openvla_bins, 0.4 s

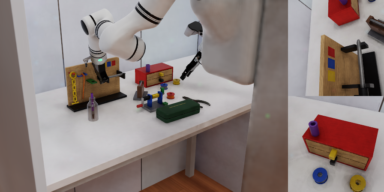R 180 -90 1583, -45 67 58, 52 -33 79, 43. L -162 -64 1381, -6 46 88, 50 78 -37, 16. Camera 578, 0 -92 -39

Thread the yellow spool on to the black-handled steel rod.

103 141 152 128 139 132 165 128 128 128 128 128 128 0
